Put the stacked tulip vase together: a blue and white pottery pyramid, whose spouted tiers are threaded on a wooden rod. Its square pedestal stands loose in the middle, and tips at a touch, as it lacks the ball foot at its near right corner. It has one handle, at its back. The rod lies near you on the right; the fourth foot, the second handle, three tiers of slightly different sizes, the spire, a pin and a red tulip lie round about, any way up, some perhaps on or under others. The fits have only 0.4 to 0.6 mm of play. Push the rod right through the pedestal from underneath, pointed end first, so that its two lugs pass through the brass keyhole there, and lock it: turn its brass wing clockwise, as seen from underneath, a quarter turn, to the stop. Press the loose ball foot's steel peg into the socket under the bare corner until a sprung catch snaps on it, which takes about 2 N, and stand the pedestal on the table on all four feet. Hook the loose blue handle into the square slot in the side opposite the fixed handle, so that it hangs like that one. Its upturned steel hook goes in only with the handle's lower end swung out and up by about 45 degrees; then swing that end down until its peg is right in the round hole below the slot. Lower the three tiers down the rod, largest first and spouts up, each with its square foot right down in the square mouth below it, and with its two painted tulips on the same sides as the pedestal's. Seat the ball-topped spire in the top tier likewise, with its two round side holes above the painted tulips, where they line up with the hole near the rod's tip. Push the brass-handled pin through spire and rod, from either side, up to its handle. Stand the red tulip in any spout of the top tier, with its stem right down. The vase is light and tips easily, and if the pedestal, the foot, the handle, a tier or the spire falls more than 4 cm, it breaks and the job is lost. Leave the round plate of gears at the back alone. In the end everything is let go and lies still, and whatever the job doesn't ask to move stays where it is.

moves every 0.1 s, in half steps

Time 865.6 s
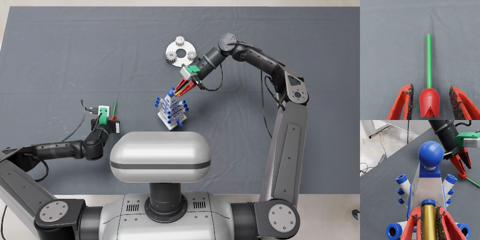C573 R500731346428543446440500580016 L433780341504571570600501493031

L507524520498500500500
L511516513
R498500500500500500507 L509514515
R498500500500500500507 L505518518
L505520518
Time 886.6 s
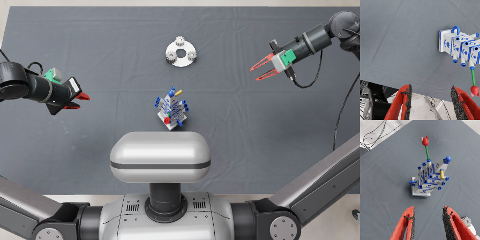C573 R555682340423559476448465578025 L432698324534593516578462550034

hold
hold
R492510505502498502500
R465536520506496506500
R430572534511492513500
R398610535515488517500
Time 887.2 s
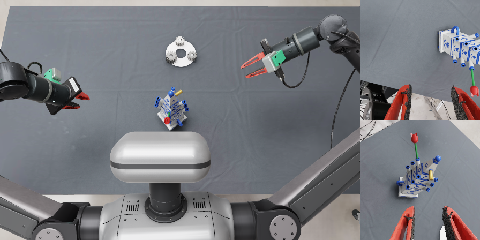C573 R547689346419555480450454573025 L432698325534593517578462550034

R378634530517486519500
R371646518517488521500
R371644504517488521500
R386630489515490519500
R407602480511492515500
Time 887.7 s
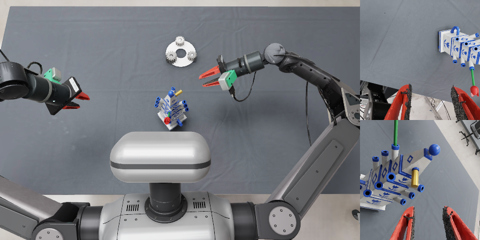C573 R519718351411543484456431558025 L432698325534593516578462550034

R439568480505494508500
R471534486
R488512493
R494506496
R496504498
R496504498
R496504498
R496504498
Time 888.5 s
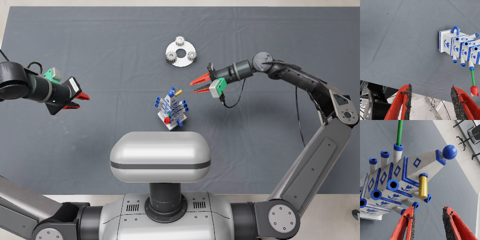C573 R514724349410541483457429556025 L432698325534593517578462550034

R498504498
hold
hold
hold
R494502500
R490504497
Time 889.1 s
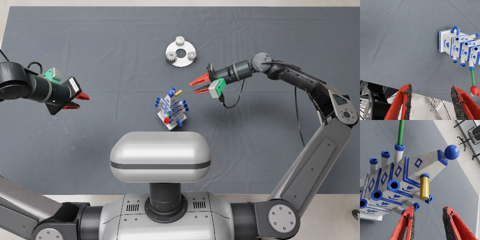C573 R513725349411541483457429556025 L432698325534593517578462550034

R488504497
R490504497498500500500
R490504497
R492504497
R492502497
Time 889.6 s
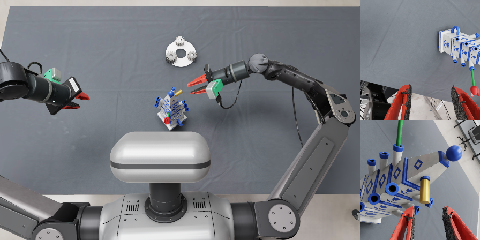C573 R511726348411541483457430556025 L432698325534593517578462550034

R494502498
R494502498
R494502498
R492502497
R492502497
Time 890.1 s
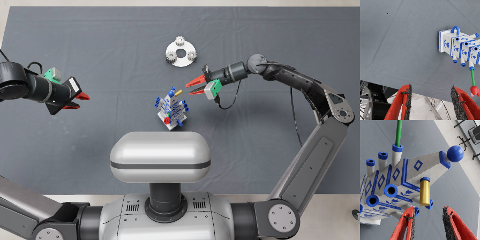C573 R510727348411541483457430556025 L432698324534593517578462550034

R492500495
R494500498
R494502498
R494502498
R494502498
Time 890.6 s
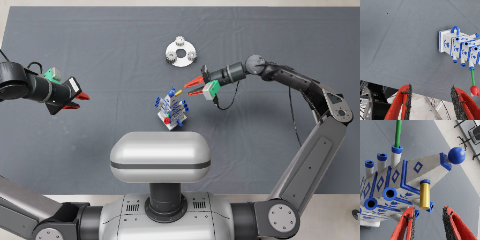C573 R509727348411541483457430556025 L432698324534593517578462550034

R494502498
R494502498
R496500498
hold
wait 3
R492504499
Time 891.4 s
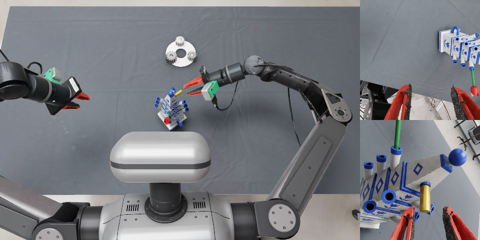C573 R508727348411541483457430556025 L432698324534593516578462550034

R484510497500502500500
R482510495
R484510493
R486508497
R486508495
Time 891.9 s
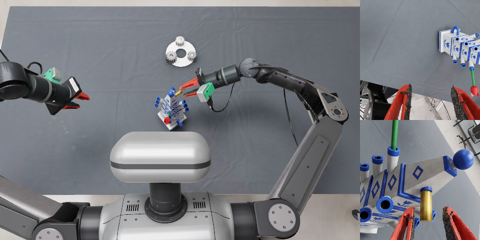C573 R504729347410541484457430557025 L432698324534593516578462550034

R488508497
R490508497
R490506497
R490506497
R490506497498502502500
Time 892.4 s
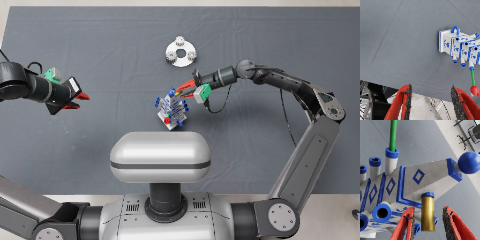C573 R502731347410541484457430557025 L432698324534593516578462550034

R492506497
R496504498
R496502498
R494504498
R494504498
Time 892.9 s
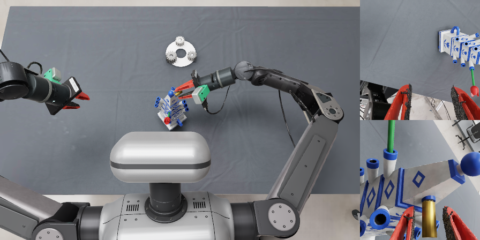C573 R501732346410540484458430558025 L432698324534593516578462550034

R494504498
R494502498
R496502500
R498502500500500500475
R498502500500500500475
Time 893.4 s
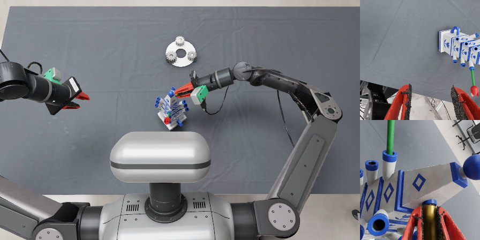C573 R500732346410540484458430558012 L432698324534593516578462550034

R500502500500500498488
R500500500500500498490
R500500500502498500490
R500500500502500500490
R500496502
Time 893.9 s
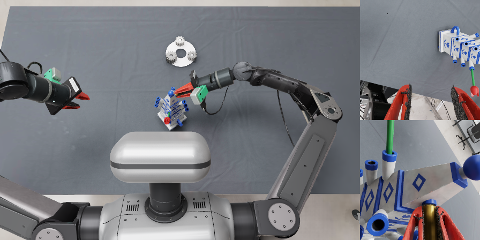C573 R500732346410541484458430557011 L432698324534593516578462550034

R504494502
R504496502
R502500504
R502502504
R502502504
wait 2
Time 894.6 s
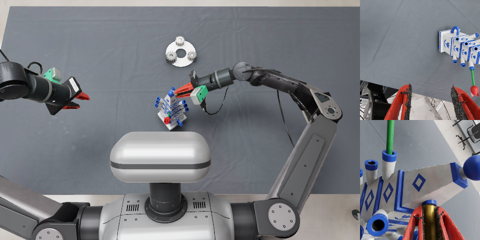C573 R500732346410541484458430557011 L432698324534593516578462550034

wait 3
R500500500
R498500498
R498500496
R496500494
R496500496
R498502496
R498502496
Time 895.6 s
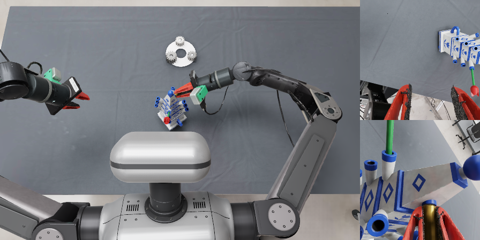C573 R499732346410541484458430558011 L432698324534593516578462550034

R498502496
R498500496
R498500496
R498502496
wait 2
R500502498500498500514
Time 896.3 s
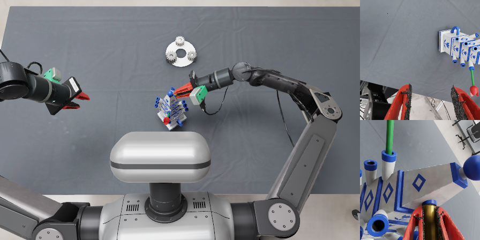C573 R499732346410541484458429557012 L432698324534593516578462550034

R500502498500498500507
hold
hold
R502496502
R500496502
R500496502500500500508
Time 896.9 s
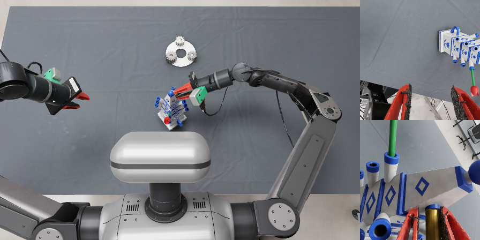C573 R499733345410541484458430557019 L432698324534593516578462550034

R500498500500500500508
R500500500498500500505
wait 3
R506498504500502500500
R513494509
R523492514
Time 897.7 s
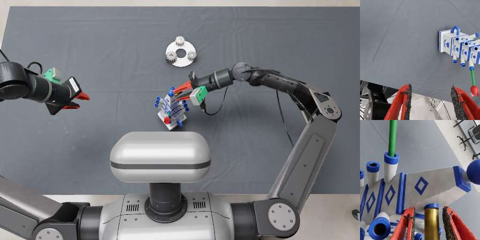C573 R499732345410541483457430557025 L432698324534593516578462550034

R531492516
R525492516
R525490516
R529486516
R535484520
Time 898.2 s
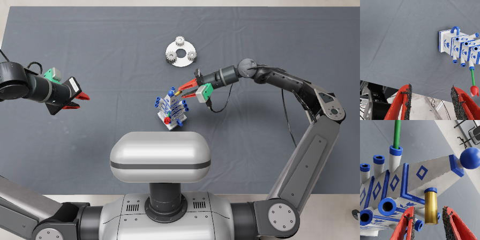C573 R504731347410541482457430557025 L432698324534593516578462550034

R533486518
R545470523
R558454528
R572434535
R576424535504504500500
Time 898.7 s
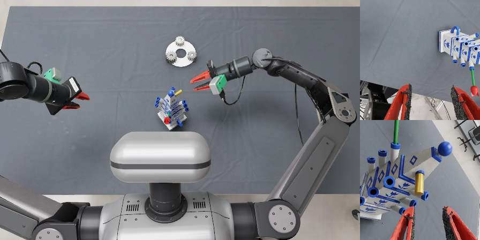C573 R516722351411541481456431557025 L432698324534593516578462550034

R550448527504506500500
R523476518504506500500
R508494507
R506498502
R506498502
R506498502
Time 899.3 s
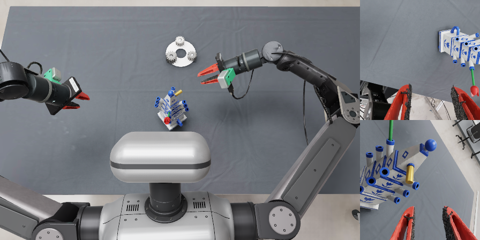C573 R520717354410541484457429556025 L432698324534593516578462550034

R504498502
hold
hold
hold
hold
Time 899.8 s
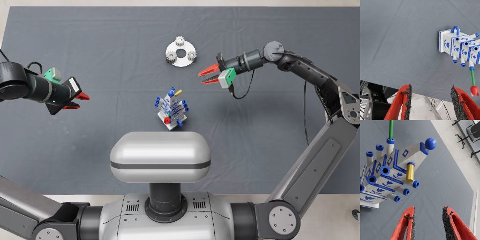C573 R520717354410541484457429557025 L432698324534593516578462550034

hold
hold
hold
hold
hold
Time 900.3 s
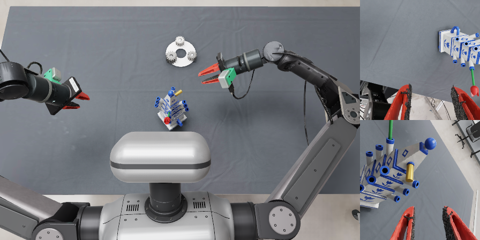C573 R520717354410541484457429557025 L432698324534593516578462550034

hold
hold
hold
hold
hold
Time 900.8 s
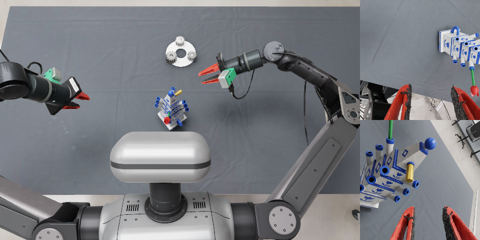C573 R520717354410541484457429557025 L432698324534593516578462550034

done
